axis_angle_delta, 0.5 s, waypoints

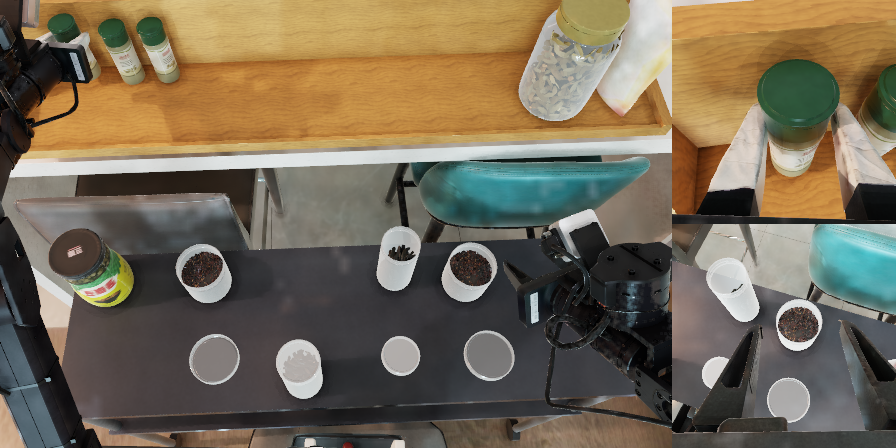R 278 -213 136, 75 32 -58, 39 -92 0, 52. L 607 417 172, 94 -8 -32, -8 -100 -1, 36. Camera 6 15 776, 45 1 -89, 2 -100 -1

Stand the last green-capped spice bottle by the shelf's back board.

right position: 0.0 0.0 0.0; rotation: -0.08 0.91 -0.40 0.1; gripper: 5.2
left position: 0.0 -0.3 -1.4; rotation: 0.08 0.22 0.97 0.3; gripper: 0.0
